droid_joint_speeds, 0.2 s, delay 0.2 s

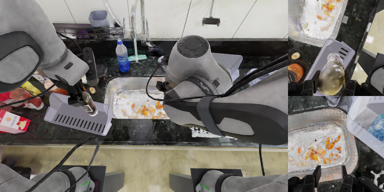R joints 16 -12 13 -157 -10 154 47, 391 -113 309, 21 -3 -98, -17 -99 -1, 44. L joints -24 -42 8 -158 7 114 51, 301 236 420, -3 2 -100, -95 -30 2, 48. Camera 74 -3 863, 47 2 -88, 2 -100 -1

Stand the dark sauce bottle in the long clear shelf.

[0.00, 0.00, 0.00, 0.00, 0.00, 0.00, 0.00, 0.50, 0.00, 0.01, 0.00, 0.00, 0.00, -0.01, 0.00, 0.91]
